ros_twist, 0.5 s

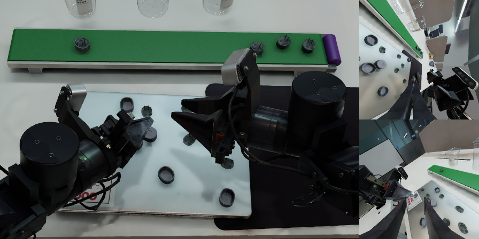R 314 -46 179, 36 91 -20, 79 -41 -45, 39. L 308 11 152, 69 -65 -30, 5 -37 93, 0. Camera -2 -4 724, 48 -5 -87, -2 -100 5

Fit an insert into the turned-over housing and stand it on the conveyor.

right_twist: {linear: {x: -0.043, y: 0.005, z: -0.082}, angular: {x: -0.42, y: -0.19, z: -0.29}}
right_gripper: {position: 0.039}
left_twist: {linear: {x: 0.035, y: -0.014, z: -0.025}, angular: {x: 0.36, y: -0.29, z: -0.39}}
left_gripper: {position: 0.013}
